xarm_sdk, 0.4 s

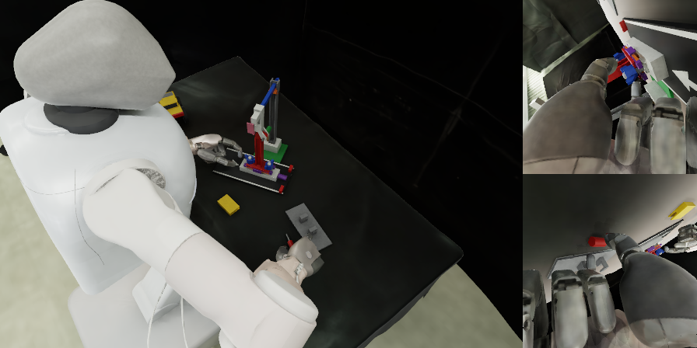R 320 -287 24, 18 47 -86, -94 33 -2, 30, tips -46 -78 199, -43 -116 198, -22 -78 97, -3 -80 91, 16 -85 80. L 359 52 62, 39 -84 -37, 83 49 -24, 40, tips -46 73 197, -45 122 197, -25 78 97, -3 80 93, 15 86 83. Camera -18 -594 950, 36 49 -79, 80 -61 -1
right.set_servo_cartesian([320.2, -286.8, 24.4, -178.7, 30.2, -108.8])
right.set_gripper_position(268)
right.move_thumb(-45.5, -77.8, 199.0)
right.move_index(-43.3, -115.8, 198.1)
right.move_middle(-21.8, -78.3, 97.3)
right.move_ring(-2.6, -79.6, 90.7)
right.move_little(15.7, -85.5, 80.2)
left.set_servo_cartesian([359.0, 52.5, 62.1, -146.7, 63.6, 151.1])
left.set_gripper_position(343)
left.move_thumb(-46.2, 73.2, 196.9)
left.move_index(-44.7, 121.9, 197.5)
left.move_middle(-24.6, 78.4, 97.5)
left.move_ring(-2.9, 80.1, 93.4)
left.move_little(15.0, 85.5, 82.9)

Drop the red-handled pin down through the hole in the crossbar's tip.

right.set_servo_cartesian([323.4, -281.6, 12.4, -178.7, 30.1, -109.0])
right.set_gripper_position(256)
right.move_index(-43.6, -116.6, 198.4)
left.set_servo_cartesian([358.9, 52.5, 61.9, -146.7, 63.7, 151.1])
left.set_gripper_position(361)
left.move_thumb(-45.9, 74.0, 196.7)
left.move_index(-44.6, 121.6, 197.4)
left.move_middle(-24.7, 78.4, 97.4)
